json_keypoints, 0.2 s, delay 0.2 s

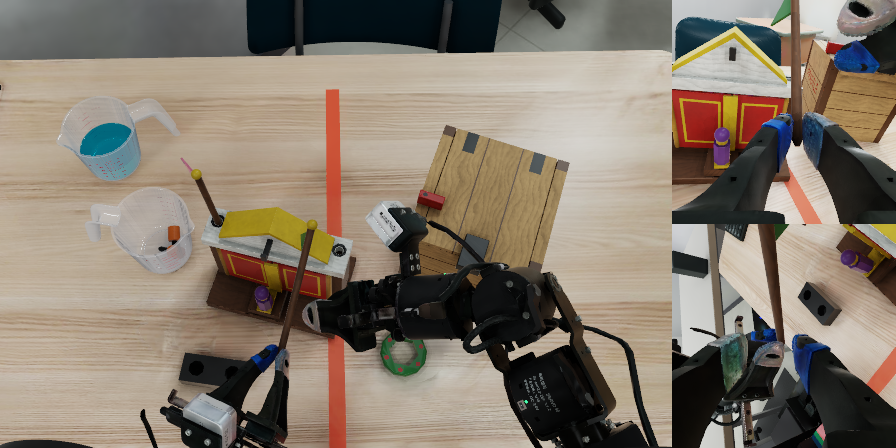R 218 17 197, 13 84 -53, 38 -54 -75, 28. L 190 59 153, 91 -42 5, -42 -89 18, 7. Camera 1 2 865, 43 0 -90, 0 -100 0
{"right": {"points": [203.0, -83.5, 260.9, 209.2, 29.7, 214.8, 227.5, 3.8, 178.8]}, "left": {"points": [81.5, 108.9, 147.7, 184.8, 46.9, 155.7, 196.1, 71.0, 150.9]}}

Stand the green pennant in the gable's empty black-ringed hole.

{"right": {"points": [207.8, -72.0, 250.5, 213.3, 40.9, 203.9, 232.7, 15.5, 168.7]}, "left": {"points": [81.4, 108.7, 147.5, 186.1, 49.8, 154.8, 194.5, 67.6, 151.3]}}
